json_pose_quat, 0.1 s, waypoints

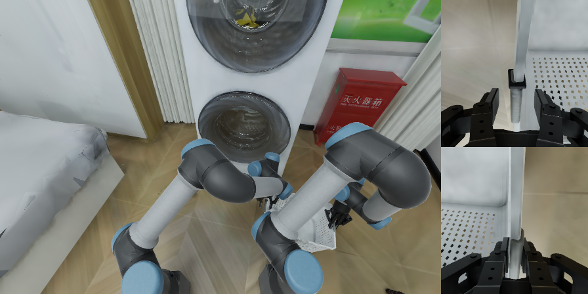R 240 -581 200, -43 21 -88, -32 -95 -8, 12. L 370 -255 211, -52 11 -85, -34 -94 8, 38. Camera -110 -4 1231, 68 -2 -73, -6 -100 -3
{"right": {"position": [0.240, -0.581, 0.200], "rotation": [0.075, -0.958, 0.148, 0.234], "gripper": 0.012}, "left": {"position": [0.370, -0.255, 0.211], "rotation": [0.009, -0.945, 0.177, 0.276], "gripper": 0.038}}

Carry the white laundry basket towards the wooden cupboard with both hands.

{"right": {"position": [0.241, -0.581, 0.200], "rotation": [0.077, -0.958, 0.149, 0.232], "gripper": 0.000}, "left": {"position": [0.364, -0.253, 0.199], "rotation": [0.010, -0.945, 0.177, 0.276], "gripper": 0.039}}
